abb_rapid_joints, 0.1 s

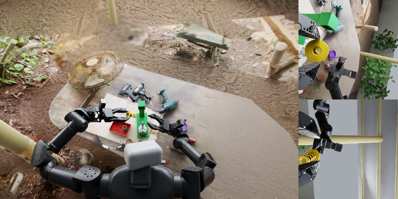R joints -29 -37 54 -83 -77 -34 64, 435 -35 269, 10 82 56, 99 -8 -7, 52. L joints -59 72 -55 -112 77 29 -38, 467 106 272, 22 -91 -35, -94 -30 19, 52. Camera -123 -17 1357, 55 -2 -83, 0 -100 2
T_ROB_R: MoveAbsJ [-28.5,-36.6,54.0,-83.1,-77.1,-34.5,64.3], vmax, fine, tool0;
T_ROB_R: g_MoveTo 52.0;
T_ROB_L: MoveAbsJ [-59.2,72.2,-55.1,-112.2,76.6,28.8,-38.1], vmax, fine, tool0;
T_ROB_L: g_MoveTo 52.4;

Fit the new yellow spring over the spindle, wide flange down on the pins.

T_ROB_R: g_MoveTo 52.4;
T_ROB_L: MoveAbsJ [-54.9,71.0,-55.2,-113.7,78.4,19.2,-37.8], vmax, fine, tool0;
T_ROB_L: g_MoveTo 12.0;
